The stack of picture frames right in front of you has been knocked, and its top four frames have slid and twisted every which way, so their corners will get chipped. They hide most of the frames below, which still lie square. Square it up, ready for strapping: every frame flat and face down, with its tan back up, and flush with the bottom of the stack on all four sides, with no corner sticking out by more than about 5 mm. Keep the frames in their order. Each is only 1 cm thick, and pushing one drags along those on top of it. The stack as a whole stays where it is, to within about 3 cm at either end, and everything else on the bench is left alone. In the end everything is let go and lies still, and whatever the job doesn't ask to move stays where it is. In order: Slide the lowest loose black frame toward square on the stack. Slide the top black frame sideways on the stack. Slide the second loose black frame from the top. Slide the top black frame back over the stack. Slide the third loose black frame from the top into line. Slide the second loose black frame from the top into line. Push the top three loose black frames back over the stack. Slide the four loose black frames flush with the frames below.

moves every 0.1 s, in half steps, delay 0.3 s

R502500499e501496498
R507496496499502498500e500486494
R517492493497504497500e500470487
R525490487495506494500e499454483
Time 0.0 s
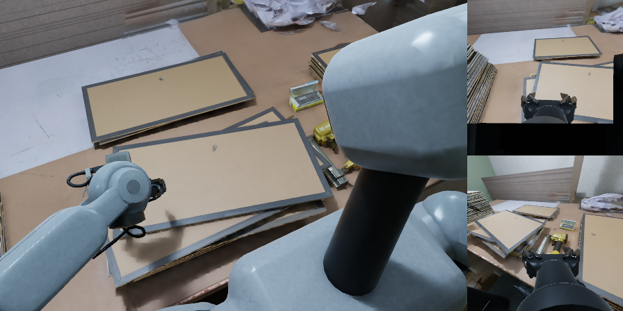C551 R605687414436557552565504576090e665651283 L443685370482581555595499532089e411612254

R532488483494506492500e496438478
R535482481493506488500e494424477
R537478480492508485500e492408479
R534474477490506484500e487394481
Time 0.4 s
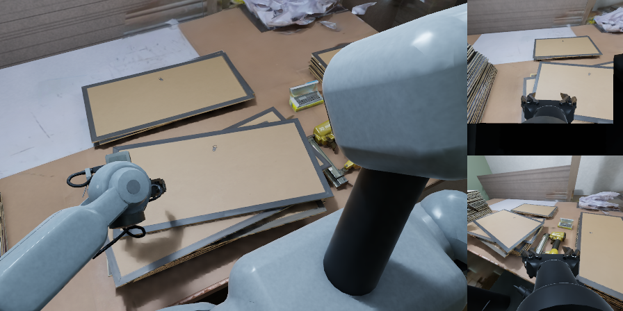C551 R609684412440561552568505573090e664643281 L443685370482581555595499532089e411612254

R532472478491506483500e481382488
R524468482490504478500e475374494
R514468481489502476500e467366507
R503470484487500475500e459360519
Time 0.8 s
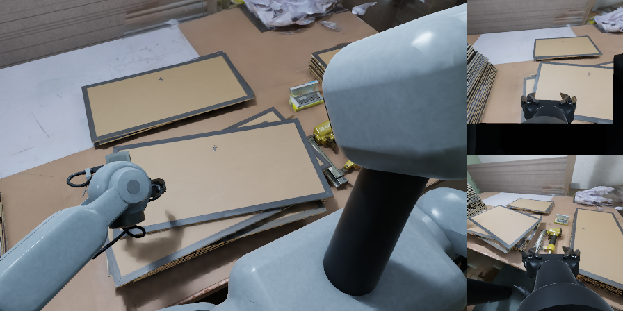C551 R615679409447568552571502570090e663627278 L443685370482581555595499532089e411612254

R490474486485498473500e449356530
R476482491483494472500e442358547
R462492488482490471500e433362561
R449504489480488471500e425370573
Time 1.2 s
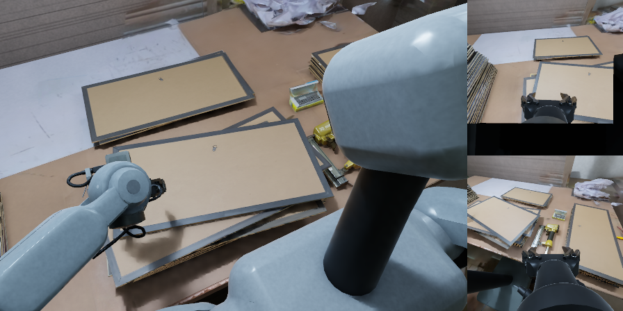C551 R615670406461580546572496569090e654598281 L443685370482581555595499532089e411612254

R438516485477486472500e418380584
R431532479477484474500e413392595
R427546472474482475500e407406599
R424556462471480479500e405422607
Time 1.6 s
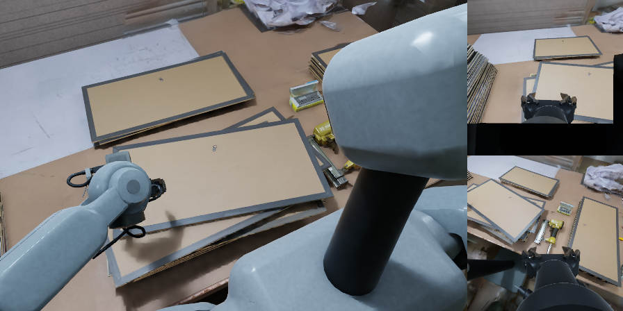C551 R606669405471589535567493574090e642575292 L443685370482581555595499532089e411612254

R426564454470480481500e406438609
R430570447472482481500e407454606
R435572438472482483500e410466602
R444572431471482485500e416480598
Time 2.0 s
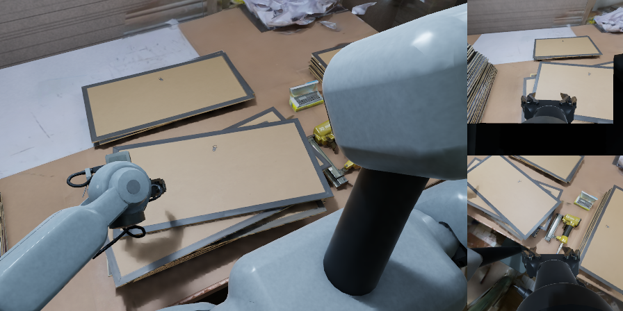C551 R588679399483598512555499583090e623557314 L443685370482581555595499532089e411612254

R452566431472484487500e425490590
R458558431476486491500e432498578
R467550438480488492500e442502566
R477540445481490492500e454504555
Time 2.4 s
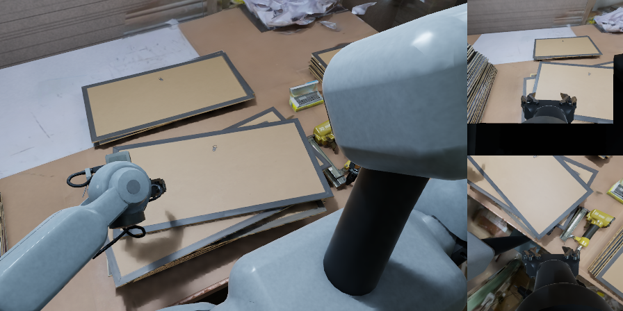C551 R575692386492599492546511588090e607551332 L443685370482581555595499532089e411612254

R484530457487494494500e467506540
R491518474493496496500e480504523
R500508487e491502510
R501502496
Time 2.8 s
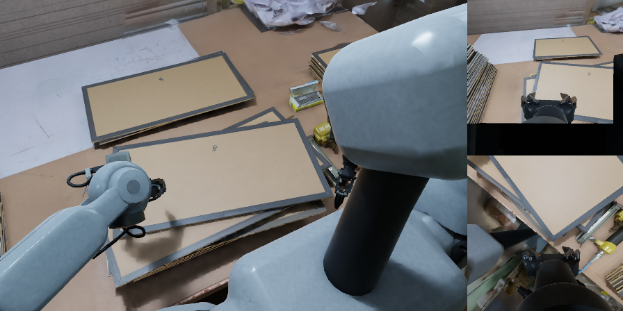C551 R570700377497598481541519589090e598551343 L443685370482581555595499532089e411612254

hold
hold
hold
L486506525499494496500
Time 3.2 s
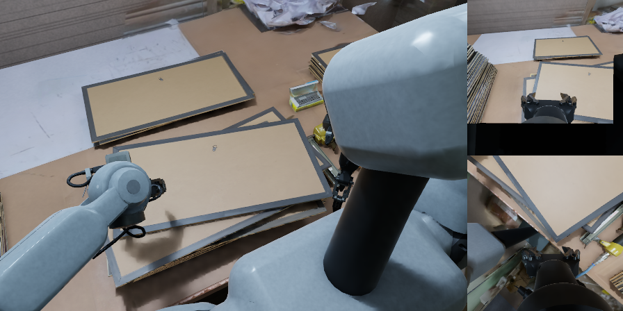C551 R569701375498598479540520589090e596552345 L443685370482581555595499532089e411611256

L472512552498488493500
L464512558500486494500
L464510558500486494500
L463510560499486491500
L463508560498486493500
L463508560500486494500
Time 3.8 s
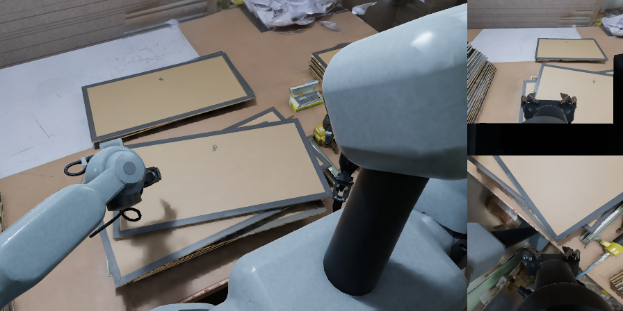C551 R569701375498598479540520589090e596552345 L438687380482583553592495540089e411606265

L464508564500486492500
L464506558499486491500
L461506559500486494500
L462510562500484494500
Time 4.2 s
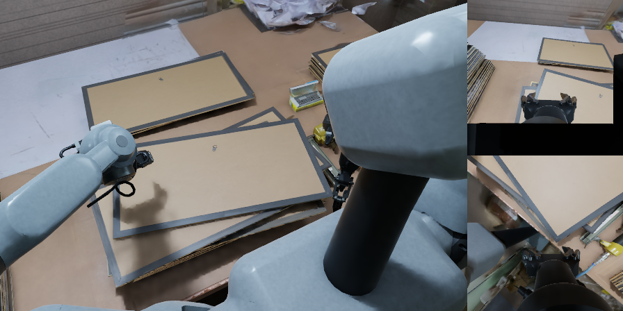C551 R569701375498598479540520589090e596552345 L431689393482584550587490549089e412602277

L465512558498486493500
L465516560500486494500
L462520562500486492500e497534551
L467522555500486492500e496544547
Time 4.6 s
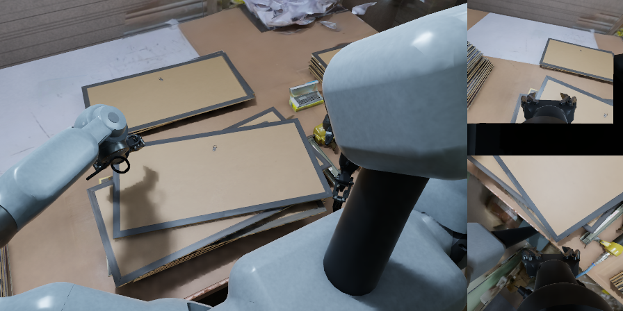C551 R569701375498598479540520589090e596552345 L425692404481586547581486557089e413602288

L477514535499490496500
L483512528499494498500
L483514528499494496500e497532524
L484516526501494496500e494540519
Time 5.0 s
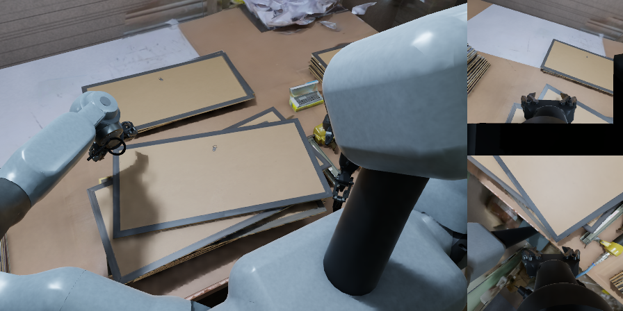C551 R569701375498598479540520589090e596552345 L419695414481587546575483564089e413607297

L487514523501494496500
L488510519
L491508516501496498500
L494506513e494534506
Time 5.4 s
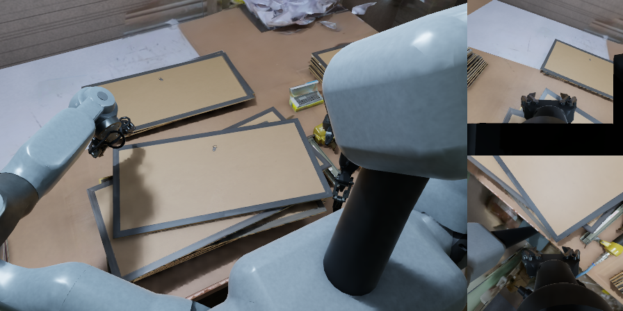C551 R569701375498598479540520589090e596552345 L416698419482587545573481566089e413612301

L497506510e493540504
L498506508499498496500
L495504509
L493502510500496500500
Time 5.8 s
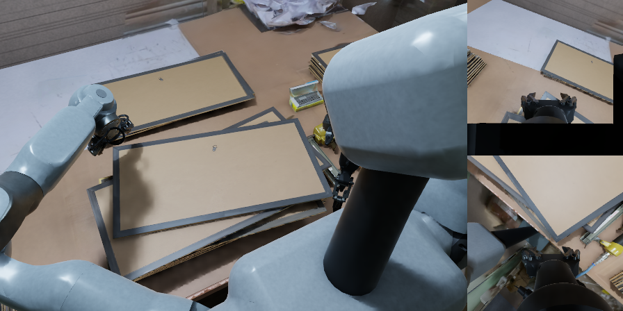C551 R569701375498598479540520589090e596552345 L415700422481588545571480568089e413615304

L498504508e496528505
L499504504e496528501
hold
hold
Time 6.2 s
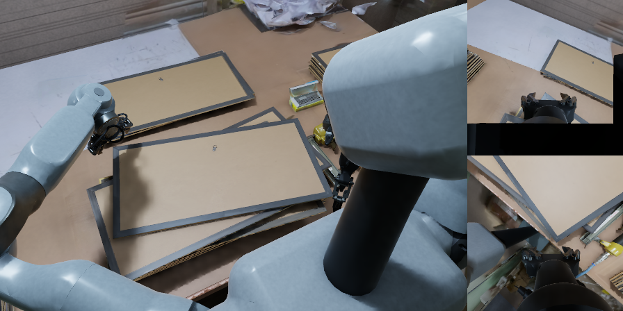C551 R569701375498598479540520589090e596552345 L414701424481588544570481569089e412618305

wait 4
R500512500500504500500 L500506500
R498524499501506498500 L500514500
R499520498 L500512500
R499520498501504498500 L500514500498502499500
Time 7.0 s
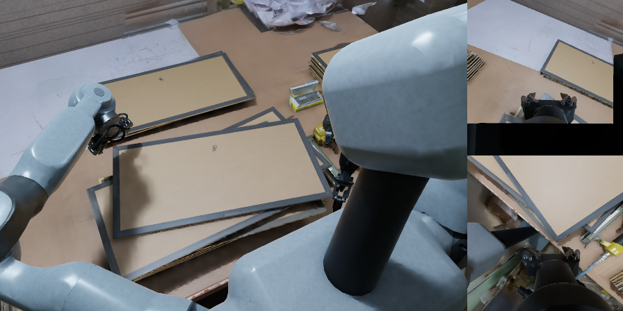C551 R569702375498598479541520589090e596552346 L414701424481588544569480569089e412621305

R498526501503506497500 L500516500e498528501
R499520498 L501514498e496530499
R499520498502504499500e504508522 L504514499
R497524503504508499500e506510527 L502512501
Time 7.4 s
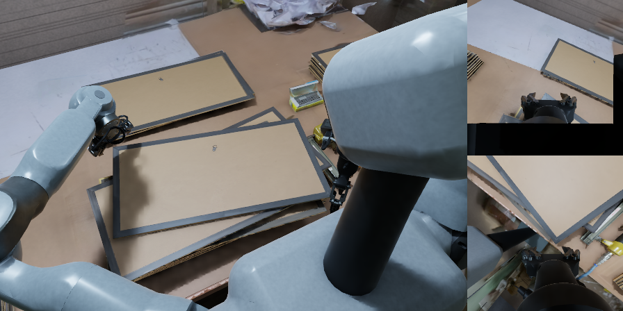C551 R569706375499598480544518588090e593553350 L413703424482588543570481569089e412622306

R495518496 L502512501499500502500
R496520501501508498500 L501510498498502501500
R494526505505512497500 L503514497e499518502
R497518503502508499500e506510523 L501512498e498520499
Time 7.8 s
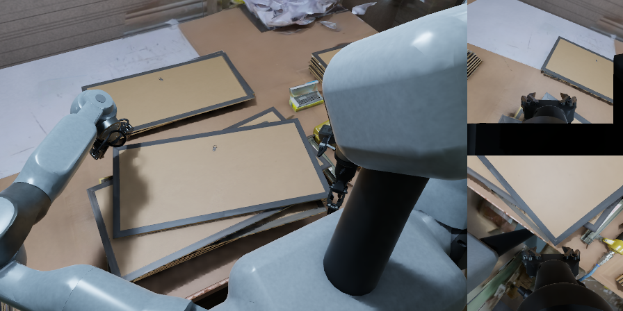C551 R569711375500598482548516586090e592554354 L413706424481588543570481569089e411627306

R496516505502510499500e513510521 L501508496
R487518515506518500500 L500504494499502502500
R491514510504512499500 L502504494
R497506516504512499500e515506511 L503504490
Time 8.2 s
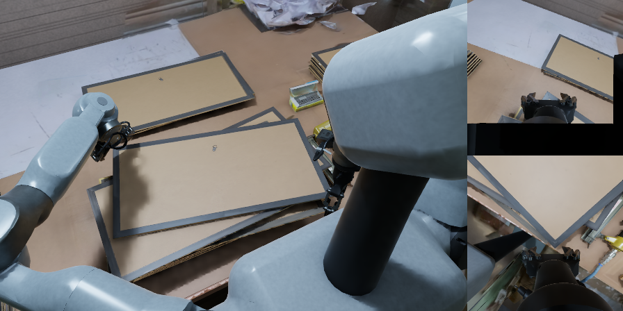C551 R568714376501599485554513583090e590556357 L413708423482589542571482568089e411629306

R496502528506516502500e524506511 L498502487498502501500
R492500520503512503500 L497502489
R499498523502510501500 L497500489
R504498528502510501500 L493500483e493510481
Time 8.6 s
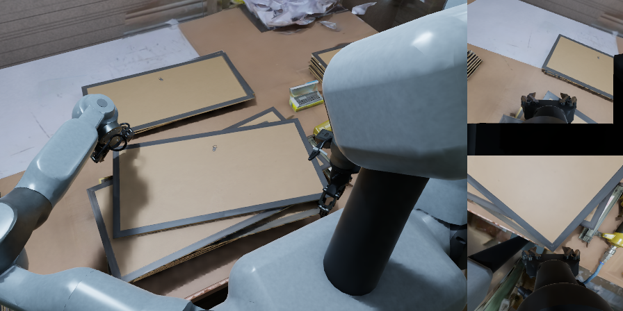C551 R567717379499599488563509577090e591557360 L413709421481589542572483568089e411629304

R502500528504508501500e519504508 L494500486e494510486
R502498534506508502500e519506508 L498500487500502500500
R503498539506510502500 L497502482
R501498538506508502500 L498502485
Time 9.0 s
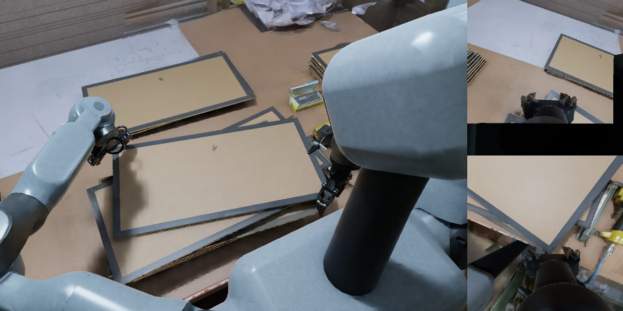C551 R568716382499599489567509573090e593558361 L411708419481589542572484568089e410630302

R501498538504508501500 L497504482498504499500
R502498540504510501500 L494504477
R501498538506508502500 L495504482
R500498534506508502500 L496506480
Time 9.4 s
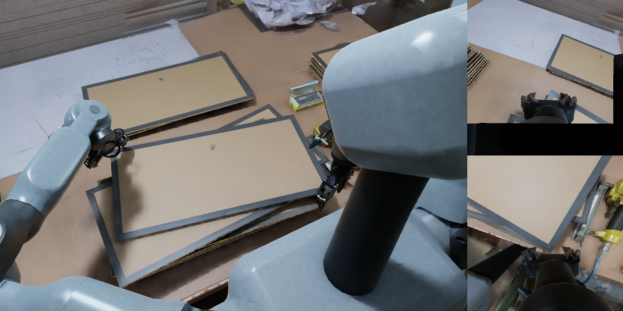C551 R569716385498599489571509570091e594558362 L410708416481589542573484567089e409630298

R500498535504510501500 L496506474498504501500
R498498535506508502500 L496506478
R495498530506506502500 L496506478
R494498527503506503500 L496508472498504501500
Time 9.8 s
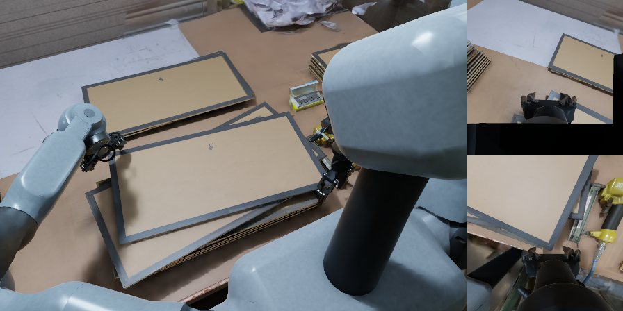C551 R569716389497599490574509566091e595559363 L408708413481589542573484566090e408630295

R494496525 L496508478
R493494523 L499508477e497486482
R492492520503504503500 L496508472498504501500e496484478
R492492519503504503500 L497510476
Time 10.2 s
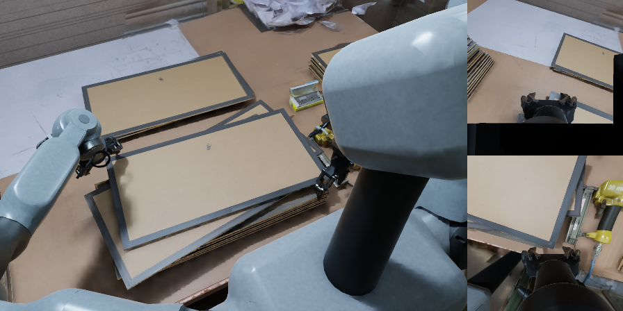C551 R569716393496600491577508564091e594559364 L407708408481589542575485565090e407629291

R492490519503504503500 L497510476
R490488520503504505500 L498508472498504501500
R492490519 L499508477
R492488519 L501508477498504501500
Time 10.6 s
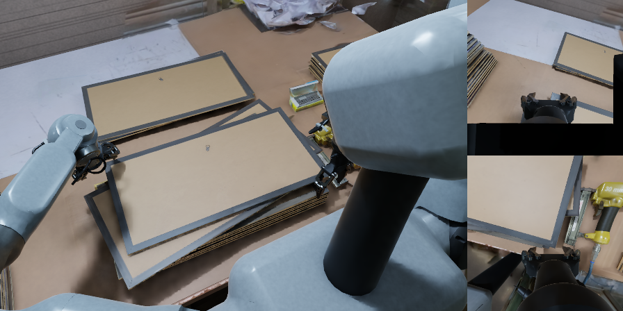C551 R569715394496600491577509563090e595559364 L405708405481589542576486564090e406628288

R492486520503502505500 L498510472e498486479
R492488519 L499510477e501482484
R492490519e492494491 L501508477498504501500
R494490513501504502500e486494492 L501508475
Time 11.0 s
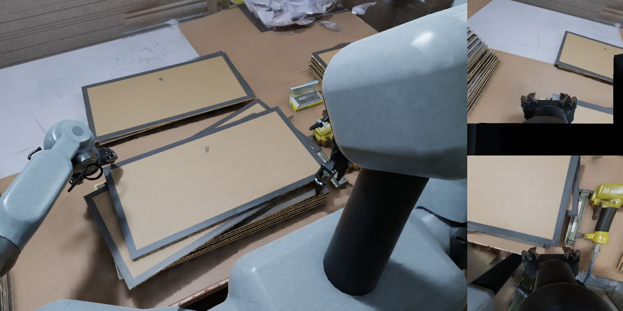C551 R568713395494599491578510562090e596559363 L404708400481589542577487562090e406628283

R498492514 L501508477
R497494516 L503508478
R495496515501504502500 L504506478498500501500e502484488
R495496515501506502500 L504506478e501482490
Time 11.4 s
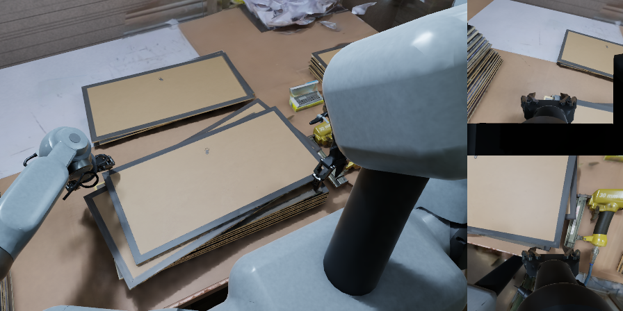C551 R567712397492599492579511561090e595558362 L403709396481589542578488561090e406626279

R496498513 L505506483
R495500515502504501500 L507506485498498499500
R496500513 L506506487498494499500
R497500516504504501500 L508506488498494499500
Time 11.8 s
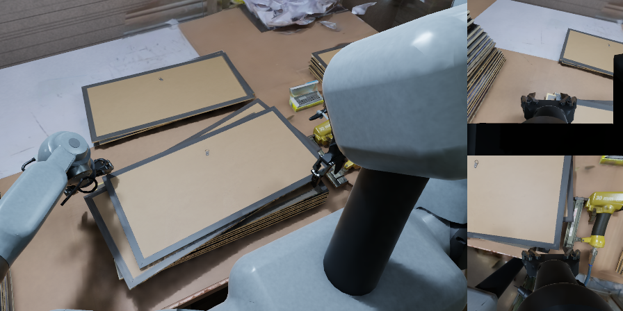C551 R566711400491599493580511559090e595558362 L403709393480589541578489562090e406624277

R497500518504504501500 L508506488499494498500
R497500516 L508506488499494498500
R497500516502504501500 L505506489500494500500e501488498
R498498512 L505506491e502486499
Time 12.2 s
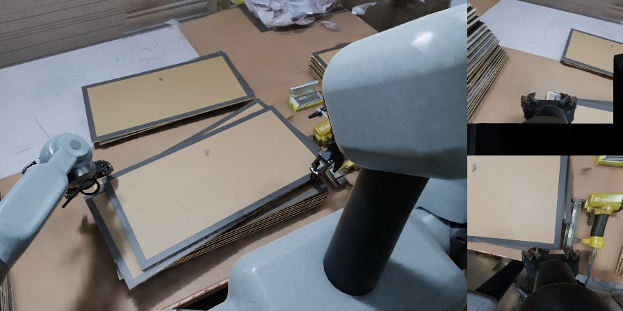C551 R566711401490599494581511557090e594558362 L403709391478589540575489565090e406624276

R498498512 L507506492499498498500
R500500515502504501500 L509506492499494498500
R499500516 L507504492498492499500
R499500516504504501500 L507504492498494499500
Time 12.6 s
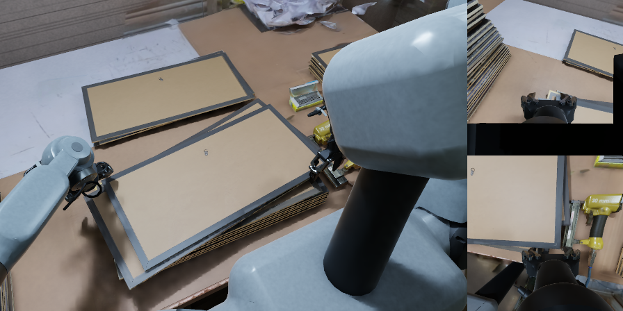C551 R565711403490599495582511556090e594559363 L404709390477589540572488568090e406623275

R497500516 L509504492501494498500
R497500516502504501500 L509504492501494498500
R497500516 L507504492499494498500
R498498514 L506504494
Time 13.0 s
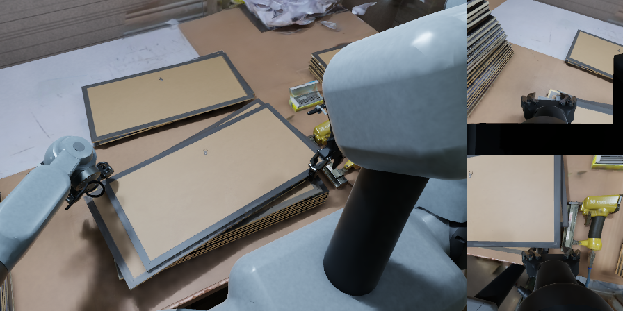C551 R565712404490599496583511555090e594559364 L404709388475589538568488572090e406623275

R499498510 L506504495
R497498510 L505504497
R497498510 L505504497
R498498508e511500499 L505504497
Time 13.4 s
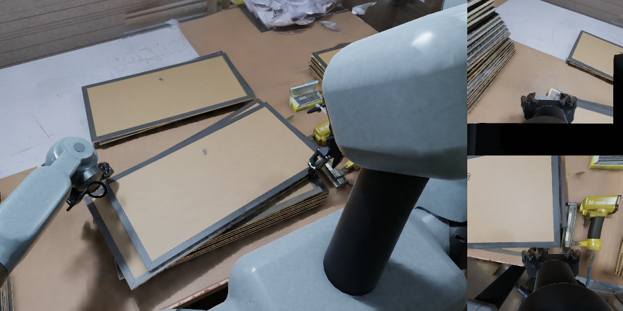C551 R565712405490599496584511554090e593559364 L404709388475589538566487574090e406623275

R498498506e511500499 L505504497
R497498503 L505502497
L502502499
hold
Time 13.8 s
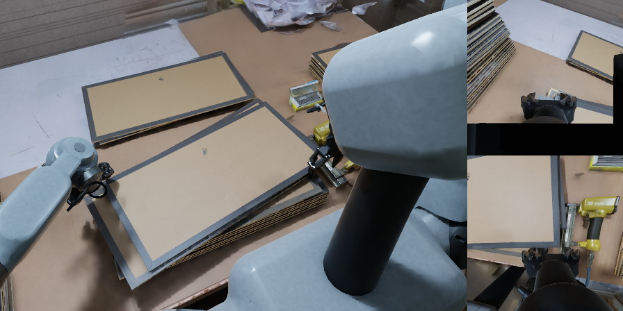C551 R565712406490599496584510554090e594559364 L404710388475589538566487574090e406623275

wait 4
R503500505504494501500 L508502494503486497500
R505500510508486502500 L515504486506472494500
R507502512506480500500 L521504486507468492500
R508502515504478499500 L522504488507470492500
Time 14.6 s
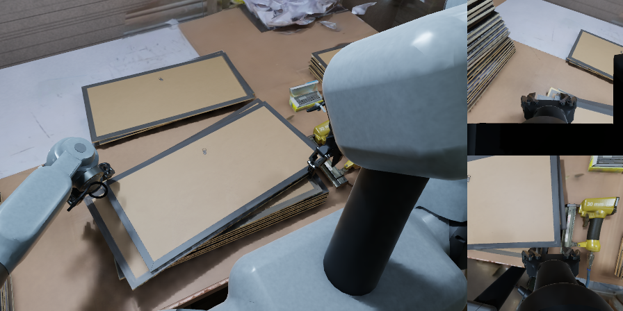C551 R565712407490599497583510554090e595559365 L405710387474589537564487576090e406623275

R505502518504478499500 L521502494505478497500
R504502520504478499500e488502507 L524500497502484499500e498522506
R504502522502478499500e479502508 L526498504e497524510
R509502524503478497500 L524498509502500501500
